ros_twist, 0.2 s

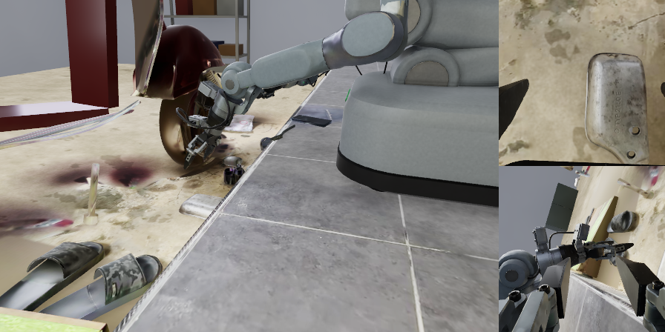R 357 -79 348, 42 90 -15, 29 -28 -91, 41. L 453 206 176, 49 2 -87, -13 -99 -9, 101. Camera 1 1078 578, 28 -88 -39, -95 -31 1

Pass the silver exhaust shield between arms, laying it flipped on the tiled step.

right_twist: {linear: {x: -0.020, y: 0.064, z: -0.015}, angular: {x: 0.30, y: 0.10, z: 0.08}}
right_gripper: {position: 0.041}
left_twist: {linear: {x: -0.017, y: -0.013, z: -0.064}, angular: {x: 0.04, y: 0.10, z: 0.07}}
left_gripper: {position: 0.101}
